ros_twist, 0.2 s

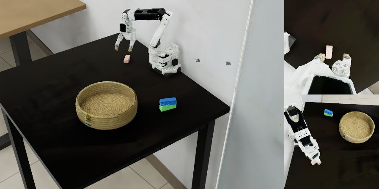R 65 -149 61, 1 -3 -100, 65 -76 2, 40. Camera 909 871 854, -53 -58 -61, -74 68 0

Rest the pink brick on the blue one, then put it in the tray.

twist: {linear: {x: -0.014, y: -0.004, z: -0.034}, angular: {x: 0.01, y: 0.00, z: -0.09}}
gripper: {position: 0.041}
